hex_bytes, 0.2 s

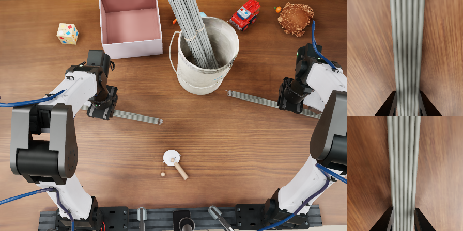R 356 880 320, 0 100 0, -26 0 -97, 21. L -199 880 299, 1 100 0, 21 0 98, 20. Camera 894, 1 95 31, 100 -1 0

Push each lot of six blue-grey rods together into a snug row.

8017FF80080380A800E218018048008008007F0E3C
